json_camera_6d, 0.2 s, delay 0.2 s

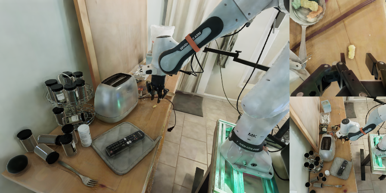R 64 18 818, -6 83 55, 78 38 -49, 40. Camera 795, 5 -84 -54
{"arm": {"position": [0.064, 0.018, 0.818], "rotation": [0.618, -0.403, 0.675, 0.784, 0.376, -0.493], "gripper": 0.040}}

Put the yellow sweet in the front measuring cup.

{"arm": {"position": [0.062, 0.033, 0.827], "rotation": [0.615, -0.402, 0.678, 0.786, 0.371, -0.494], "gripper": 0.040}}
